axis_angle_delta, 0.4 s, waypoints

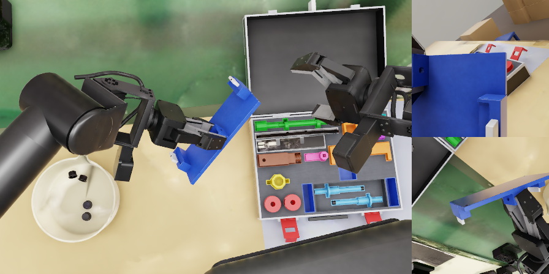R 339 -151 254, 45 60 -66, 60 35 72, 107. L 297 10 191, -35 -83 -44, 65 12 -75, 34. Camera 190 50 904, 15 -3 -99, -22 -98 0

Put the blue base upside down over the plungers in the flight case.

right position: -1.1 1.2 1.1; rotation: 0.36 -0.65 0.67 17.7; gripper: 10.7
left position: 0.6 -2.6 3.4; rotation: -0.56 0.72 0.41 17.8; gripper: 0.0
